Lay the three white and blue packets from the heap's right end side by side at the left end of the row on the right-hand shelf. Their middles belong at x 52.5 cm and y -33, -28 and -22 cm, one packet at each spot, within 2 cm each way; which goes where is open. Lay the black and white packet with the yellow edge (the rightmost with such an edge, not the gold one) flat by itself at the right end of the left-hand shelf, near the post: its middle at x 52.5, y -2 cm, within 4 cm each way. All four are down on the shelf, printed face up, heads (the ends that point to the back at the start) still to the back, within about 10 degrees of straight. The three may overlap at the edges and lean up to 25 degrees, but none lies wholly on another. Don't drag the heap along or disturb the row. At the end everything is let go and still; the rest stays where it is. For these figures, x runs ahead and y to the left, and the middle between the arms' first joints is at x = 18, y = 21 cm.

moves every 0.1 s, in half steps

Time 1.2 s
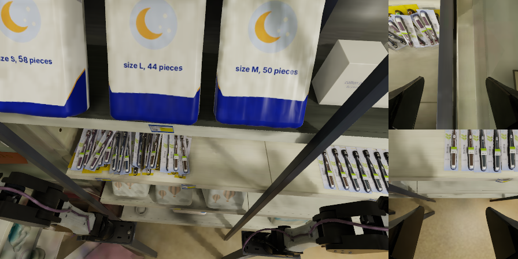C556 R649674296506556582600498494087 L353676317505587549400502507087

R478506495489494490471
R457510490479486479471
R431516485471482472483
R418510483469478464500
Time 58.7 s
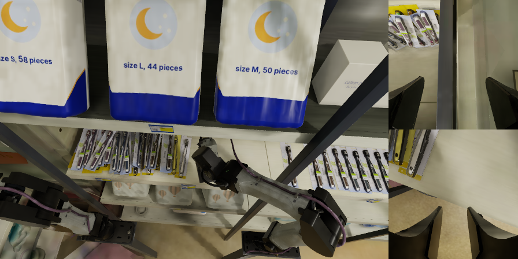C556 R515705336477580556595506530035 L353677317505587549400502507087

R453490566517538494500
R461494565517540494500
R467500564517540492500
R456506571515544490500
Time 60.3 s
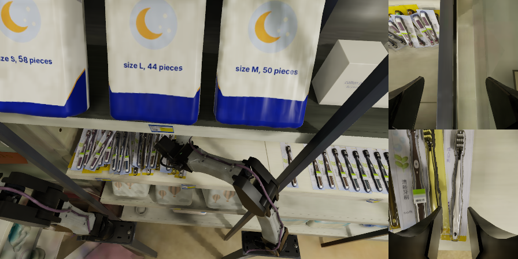C556 R490713357501575566600505494035 L353677317505587549400502507087

R516498532510508489500
R520496529508508487500
R523494527508508489500
R523494527510508489500
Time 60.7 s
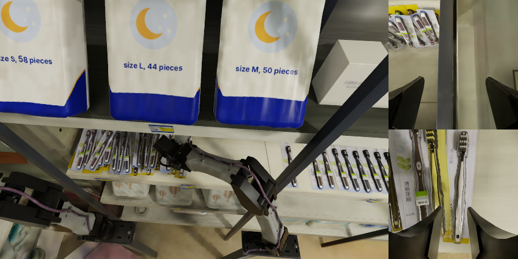C556 R489714358501575566600505494035 L353677317505587549400502507087

R525492525508508489500
R523494525508508489500
R521494523508506489500
R518496515506504489500
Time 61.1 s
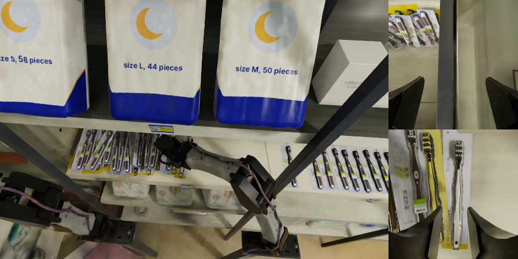C556 R491713361504573568600503491035 L353677317505587549400502507087

R514498504503502490500
R506498499
R502500498
hold
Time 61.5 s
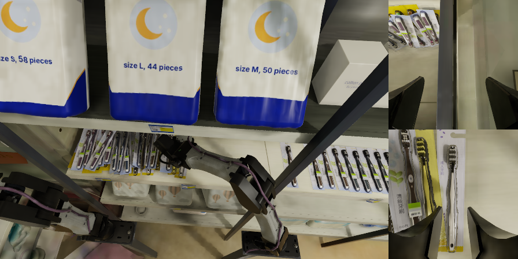C556 R492713362507572569600499490035 L353677317505587549400502507087

hold
R496502497
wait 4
R497508506500498502493
R500516514500500502493
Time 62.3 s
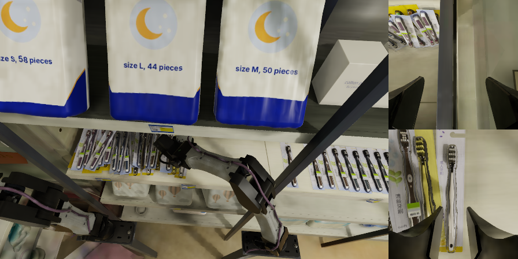C556 R493713362508572569600499490033 L353677317505587549400502507087

R499528520500500502495
R499532526
R497528526501500506500
R495522522501500508500
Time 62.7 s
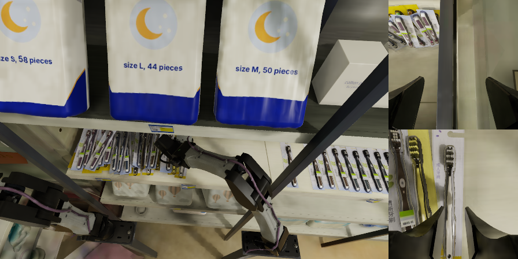C556 R493718364509572569599496490028 L353677317505587549400502507087

R492520513503498508500
R493524507501498508500
R497524504499498506500
R500530500
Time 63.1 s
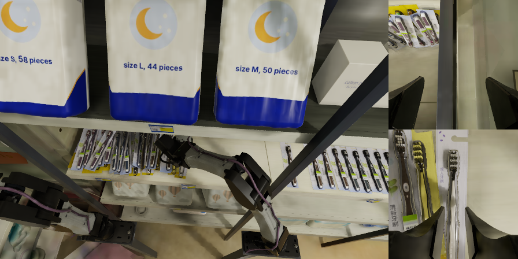C556 R492718365508571570600498491028 L353677317505587549400502507087

R500532500
R500532500
R500532500
R500526498
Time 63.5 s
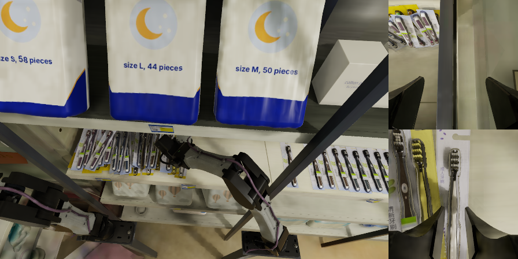C556 R492720365508571570600498491028 L353677317505587549400502507087

R500522498
R502518498
R502518498
R502520498
R503520496
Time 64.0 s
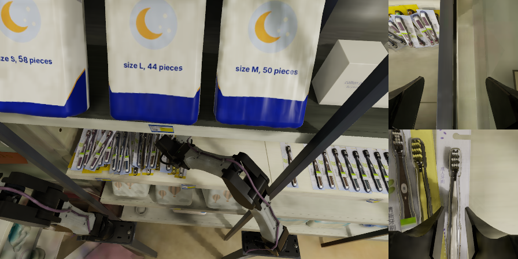C556 R492721365508571570600498491028 L353677317505587549400502507087

R502516498
R500508500
hold
hold
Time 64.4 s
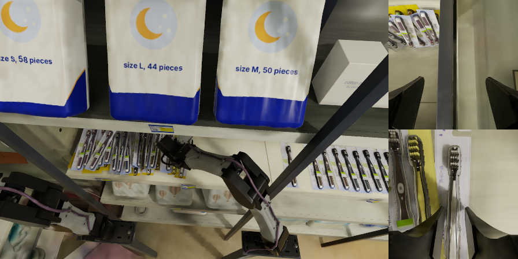C556 R492723365506572569600500491028 L353677317505587549400502507087

hold
hold
hold
hold
R502500498500500500479
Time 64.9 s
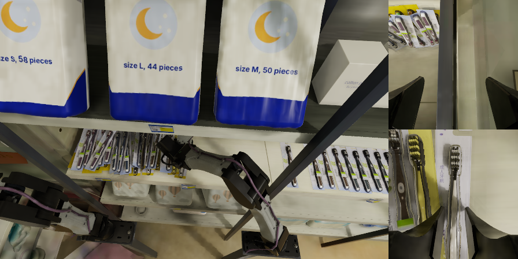C556 R492723365506572569600500491023 L353677317505587549400502507087

R500500498500500500479
R500498500500500500488
R500498500500500500490
R502494500498500486490
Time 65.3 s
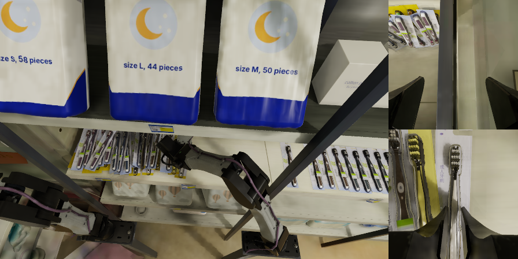C556 R492723365506572569600500491018 L353677317505587549400502507087

R502490500498500471490
R504486499495500459490
R513486496496500451490
R524484487495500447490
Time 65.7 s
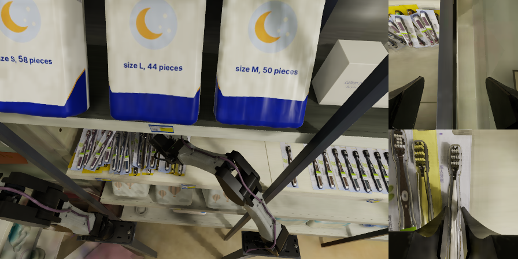C556 R490722368514572568599490491017 L353677317505587549400502507087

R530484484495500445490
R541484483496500451490
R549486482498500457490
R565484480498500469490
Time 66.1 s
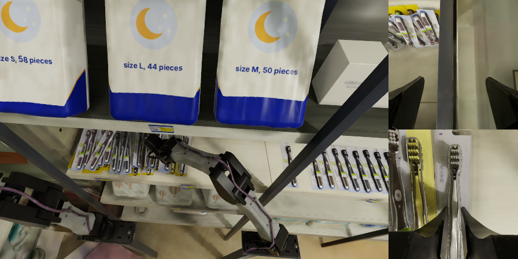C556 R492721367525570567596474491017 L353677317505587549400502507087

R567484483500500482490
R559486482500498488490
R554482485499498496490
R543478494500500502490
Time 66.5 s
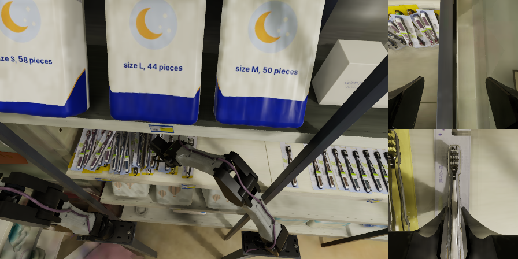C556 R499721365528568567595469492017 L353677317505587549400502507087

R541476495499500506490
R531474498499500508490
R523472497501498510490
R516468498502498512490
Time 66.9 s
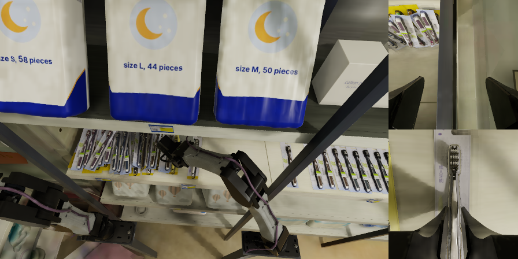C556 R504721364527569567595471491017 L353677317505587549400502507087

R516466498502498514490
R514464500502500514490
R506464503502500512490
R499464504505500511490
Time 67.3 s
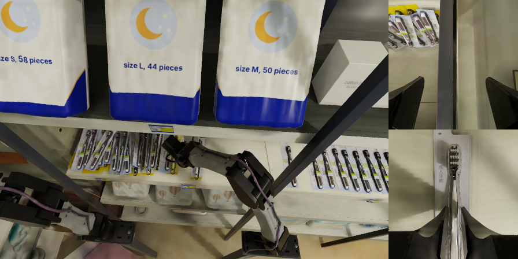C556 R508721363525571566596474491017 L353677317505587549400502507087

R496464503505498509490
R496464501505498507490
R496464501505498507490
R496464503505500507490
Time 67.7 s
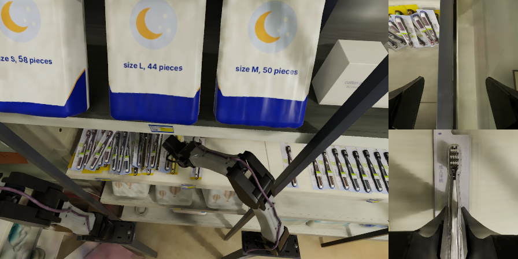C556 R508720363524571566597475492017 L353677317505587549400502507087

R496468503505500507490
R497478504
R500490502
hold
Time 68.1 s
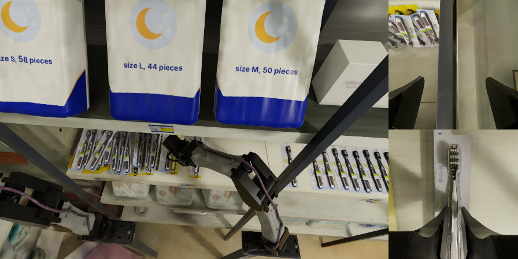C556 R507717363522571567597478492017 L353677317505587549400502507087

hold
hold
R530494502500500502490
R560486502501500504490
R566484503503502506490
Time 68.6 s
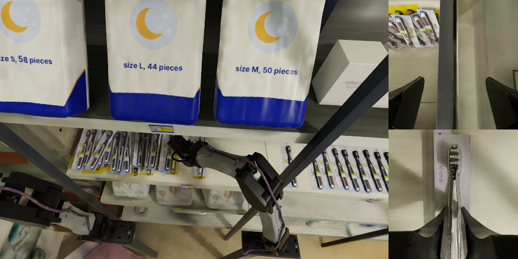C556 R514716363523571566597477491017 L353677317505587549400502507087

R565476509506500513490
R557478512508496515490
R566486505508494517490
R547488510508494515490
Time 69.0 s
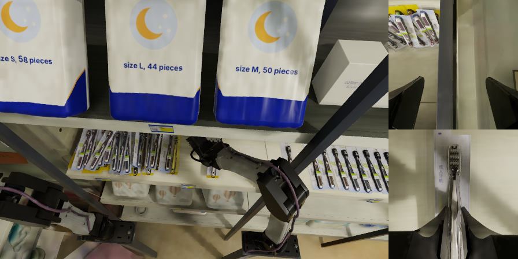C556 R528713362520571567598483489017 L353677317505587549400502507087

R545488510508492517490
R545492510510490517490
R560494504510490519490
R543492508510490515490
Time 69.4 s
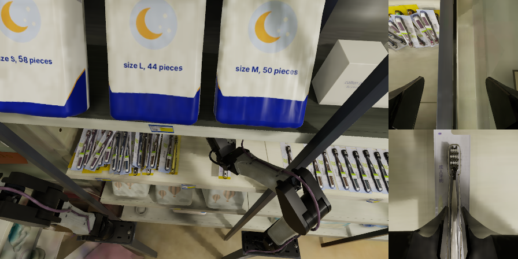C556 R541713361516571568599489489017 L353677317505587549400502507087

R539496509510490517490
R539504507508488517490
R558512502506490515490
R542506506508490513490
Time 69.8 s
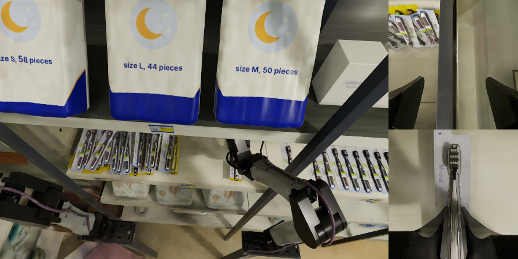C556 R552714359512572569599495489017 L353677317505587549400502507087

R531506506506488513490
R523508507506488513490
R528512504503490510490
R524512503503492508490
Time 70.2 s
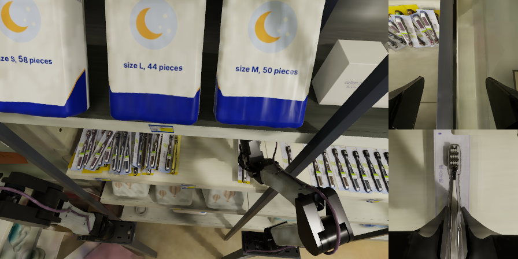C556 R560717357508573568599498490017 L353677317505587549400502507087

R509504507505490507490
R496508514505490507490
R488512517507492507490
R485516518507494505490
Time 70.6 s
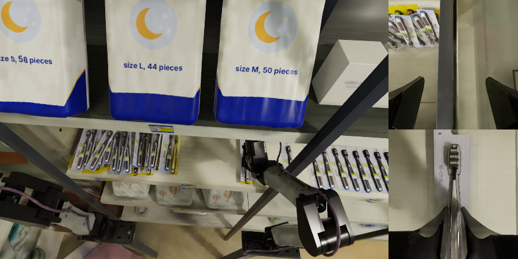C556 R562718357506572569600500492017 L353677317505587549400502507087

R488522517505496505490
R488524515503496504490
R488526515501496504490
R489528511
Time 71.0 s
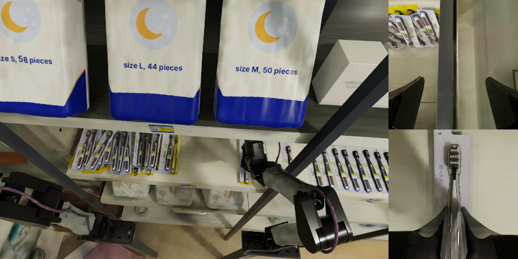C556 R562720358505572569600500492017 L353677317505587549400502507087

R490526511
R491522509
R490516511
R490512511
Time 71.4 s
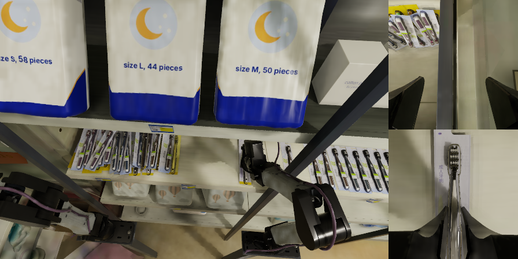C556 R562721358505572569600500492017 L353677317505587549400502507087

R491514509
R491514507
R491514507
R493512505
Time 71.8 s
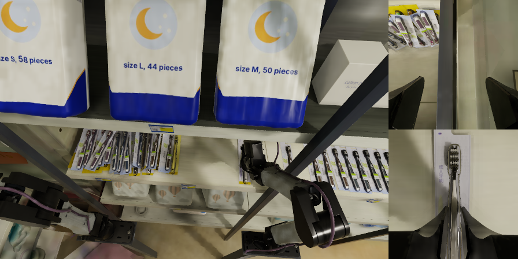C556 R561723359504572569600501493017 L353677317505587549400502507087

R495506505
R497500504
hold
hold
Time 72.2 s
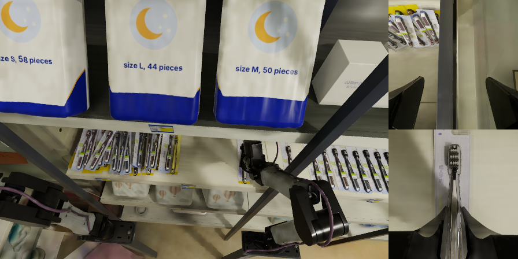C556 R561723360503571570600502494017 L353677317505587549400502507087

hold
hold
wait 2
R500502498500500498519
R500502498500500498519
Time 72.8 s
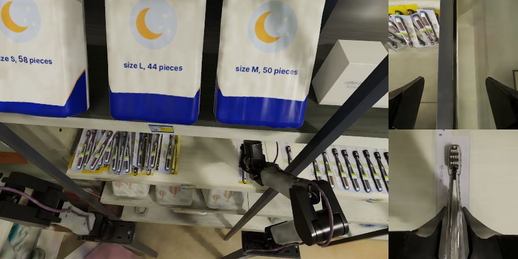C556 R561723359503571570600502494027 L353677317505587549400502507087

R500496498500500500515
R500490502
R500474502
R500460502
R500438498
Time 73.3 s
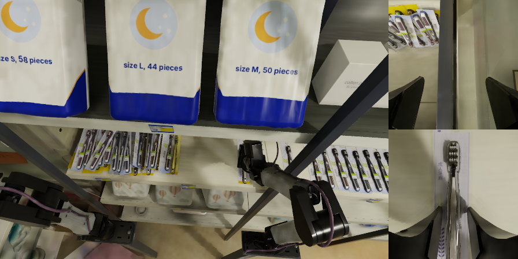C556 R561723359503572569600502494035 L353677317505587549400502507087

R498416498
R471414506506498503500
R444426509505498507500
R441452504503498506500
